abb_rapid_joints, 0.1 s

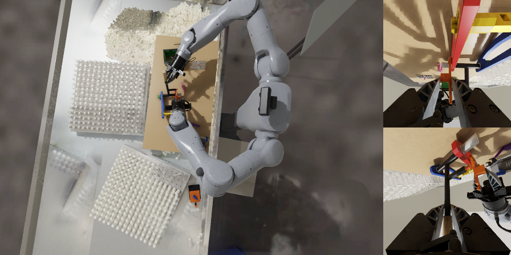R joints 30 -35 -63 -94 -65 16 -41, 505 -127 207, 45 87 -21, -82 50 29, 12. L joints 147 64 -130 -99 80 -6 26, 434 -59 163, 10 -71 -70, 98 17 -3, 22. Camera 334 175 1167, 1 -7 -100, -99 -10 0
T_ROB_R: MoveAbsJ [30.3,-34.7,-63.0,-94.1,-65.4,16.1,-40.7], vmax, fine, tool0;
T_ROB_R: g_MoveTo 11.7;
T_ROB_L: MoveAbsJ [147.0,63.7,-129.7,-98.6,80.3,-6.1,26.2], vmax, fine, tool0;
T_ROB_L: g_MoveTo 21.9;

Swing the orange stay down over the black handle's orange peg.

T_ROB_R: MoveAbsJ [30.4,-34.7,-62.8,-94.1,-65.3,16.1,-40.8], vmax, fine, tool0;
T_ROB_R: g_MoveTo 0.0;
T_ROB_L: MoveAbsJ [146.9,63.8,-129.5,-98.5,80.4,-6.3,26.2], vmax, fine, tool0;
T_ROB_L: g_MoveTo 0.0;
